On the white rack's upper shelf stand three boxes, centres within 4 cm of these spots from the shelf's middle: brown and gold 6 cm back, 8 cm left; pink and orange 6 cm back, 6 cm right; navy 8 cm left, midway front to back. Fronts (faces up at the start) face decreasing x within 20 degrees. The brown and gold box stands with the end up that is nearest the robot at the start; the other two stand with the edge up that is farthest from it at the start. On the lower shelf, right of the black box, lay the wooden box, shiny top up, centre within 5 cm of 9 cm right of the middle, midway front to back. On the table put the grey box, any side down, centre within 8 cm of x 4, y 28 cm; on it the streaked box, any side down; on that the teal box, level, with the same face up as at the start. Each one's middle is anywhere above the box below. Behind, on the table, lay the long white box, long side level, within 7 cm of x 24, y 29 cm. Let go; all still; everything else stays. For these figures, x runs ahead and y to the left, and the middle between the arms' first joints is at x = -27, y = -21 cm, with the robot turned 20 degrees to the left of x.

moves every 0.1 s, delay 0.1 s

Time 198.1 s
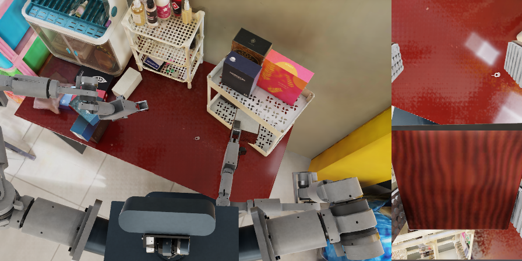C571 R542795355525534591487594469065e594767278 L444782365525591533592467521081e353690347

R515506494479521510490e468499507
R506506488482516509490e472498506
R499505486484512509490e476497505
R496503487487508507490e482498503
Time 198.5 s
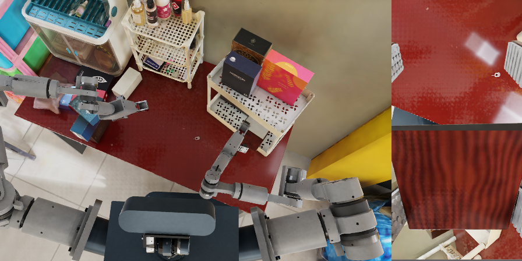C571 R548798352542562567462578451065e581766281 L444782365525591533592467521081e353690347

R496501492493504504490e489498502
R498500498e496499501
hold
hold
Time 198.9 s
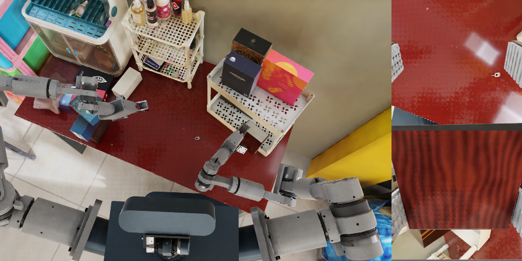C571 R547798349542570559455572447065e577766282 L444782365525591533592467521081e353690347

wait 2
R505501503
R510501506
R512501508501501500490
R513501508502501499490e514497514
R512501507e515496516
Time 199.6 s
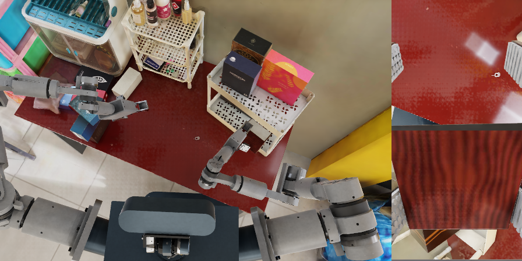C571 R551799351542569559454572448065e580766283 L444782365525591533592467521081e353690347

R512500509502501499490
R508500506
R507502505
R508505507
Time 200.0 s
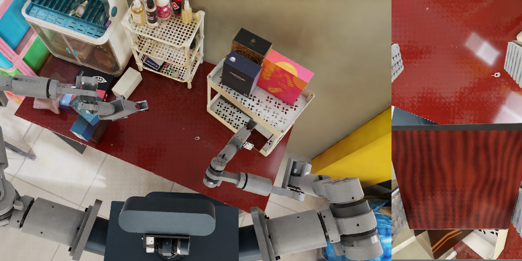C571 R555799354543568560454573450065e585765287 L444782365525591533592467521081e353690347

R511506508
R511506508501500500490
R511505509
R511505508
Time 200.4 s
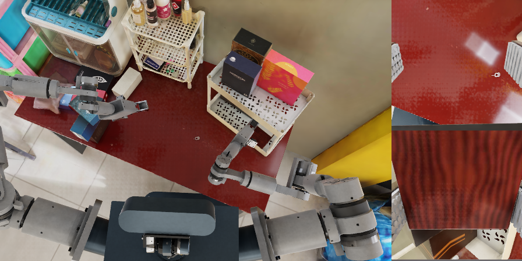C571 R559801357543567560454574450065e589764287 L444782365525591533592467521081e353690347

R509507508
R507509508
R507510507
R507510507
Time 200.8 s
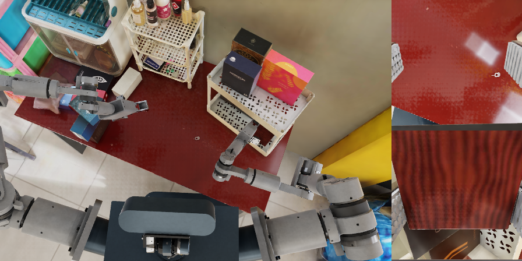C571 R562805361543567560454574450065e593764288 L444782365525591533592467521081e353690347

R507508507
R506507506
R505507506
R505507505e500502493
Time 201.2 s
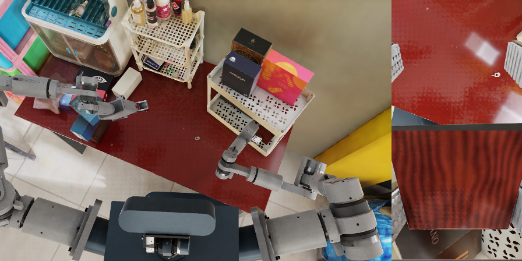C571 R564808363543567560454574450065e595764288 L444782365525591533592467521081e353690347

R505506504e499503492
R504506503
R503505503
R503504503
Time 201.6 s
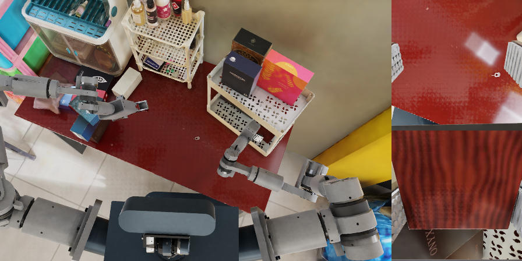C571 R566811365543567560455574450065e596764286 L444782365525591533592467521081e353690347

R503503503
R503503503
R503503503e498502494
R502503502e497503493
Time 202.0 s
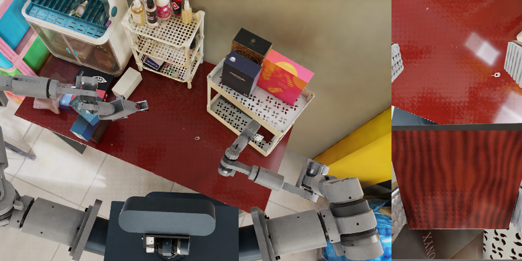C571 R567812367543567560455574450065e596764286 L444782365525591533592467521081e353690347

R502504501
R502503501
R502502501
R502501501
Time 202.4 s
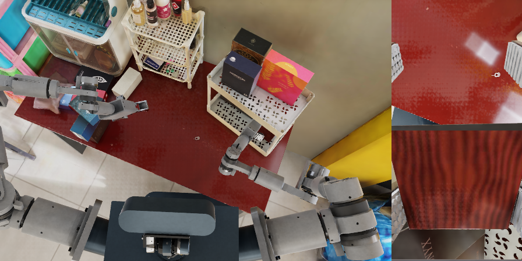C571 R568813367543567560454574450065e596765285 L444782365525591533592467521081e353690347

R501501502
R501502502
R501502501
R502502501
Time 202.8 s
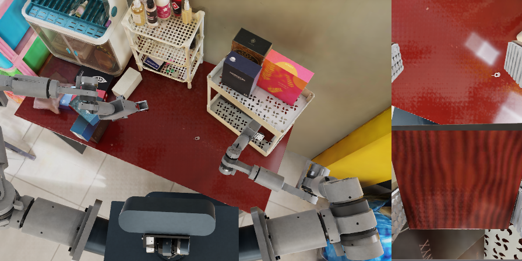C571 R568814368543567560454574450065e596765285 L444782365525591533592467521081e353690347

R502502501e497502495
R502501501e497502495
R501502501
R501502501
